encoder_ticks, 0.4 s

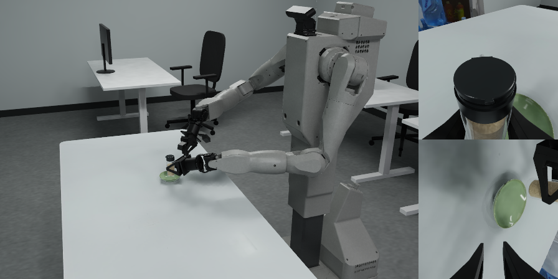R joints -24 -52 43 102 33 1 44, 605 -185 95, 51 44 -74, 63 41 67, 20. L joints 17 3 -23 -76 2 15 24, 710 -72 82, 69 -66 -28, -69 -72 -2, 38. Torso joints -262. Base. Camera 1206 1728 894, -33 -88 -34, -93 36 0
1769,1462,2541,3209,2424,2060,2551,20,2241,2086,1788,1180,2069,2221,2317,38,-262,0,0,2048

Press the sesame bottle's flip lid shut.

1765,1439,2546,3212,2456,2082,2543,21,2242,2052,1762,1208,2067,2206,2291,27,-262,0,0,2045
